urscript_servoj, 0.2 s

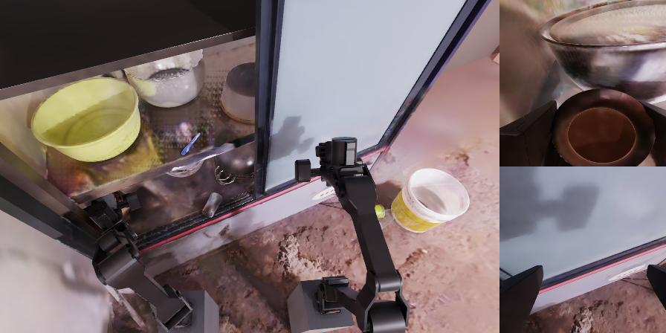R joints -1 69 73 -44 -1 0, 349 -230 276, 75 1 -66, 0 -100 -1, 86. L joints 38 104 39 48 9 14, 388 497 101, 84 45 -29, 41 -89 -18, 65. Camera -98 18 932, 57 -4 -82, -8 -100 -1
servoj([-0.0099, 1.2084, 1.2691, -0.7748, -0.0112, 0.0087]) # right
rq_move(0) # right
servoj([0.6625, 1.8125, 0.6814, 0.8353, 0.1641, 0.2392]) # left
rq_move(62) # left

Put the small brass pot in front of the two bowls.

servoj([0.6750, 1.7980, 0.6763, 0.8430, 0.2158, 0.2526]) # left
rq_move(82) # left
